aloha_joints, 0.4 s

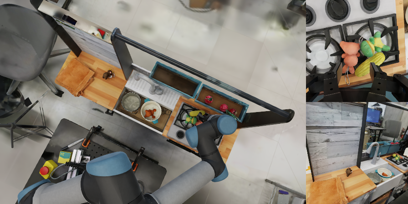R joints -220 -33 67 -123 -84 150, 701 -371 242, 5 9 -99, 16 98 10, 46. Camera 532 -157 1312, 13 7 -99, 47 -88 0
[-3.831, -0.568, 1.168, -2.150, -1.465, 2.616, 0.54]

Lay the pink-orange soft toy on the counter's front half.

[-3.854, -0.531, 1.092, -2.103, -1.447, 2.566, 0.54]
